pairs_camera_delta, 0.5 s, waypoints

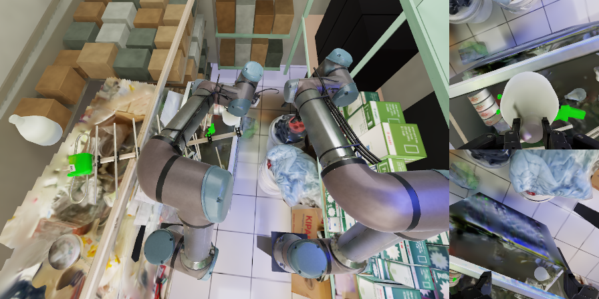R 293 -163 903, -33 48 81, 31 87 -38, 86. L 32 -209 980, -23 23 95, -48 82 -31, 28. Camera 1226, -4 -39 -92

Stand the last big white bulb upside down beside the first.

R: position x=+0 y=+0 z=+0 rotation rx=+0.0 ry=-0.5 rz=-0.6 grip=+1 | L: position x=-124 y=-41 z=-97 rotation rx=+0.2 ry=+0.4 rz=-5.0 grip=-28
